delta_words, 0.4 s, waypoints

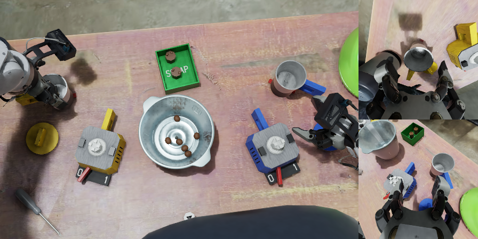R 286 953 220, -70 53 48, 58 3 82, 77. L -308 978 296, 14 98 12, 65 0 -76, 103. Camera 1082, 0 98 22, 100 0 0

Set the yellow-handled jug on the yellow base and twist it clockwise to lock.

R right 18 up 4 away 68 tipnear 7 cw 14 tipright 10 open 27 L right 2 down 25 tipaway 0 open 1
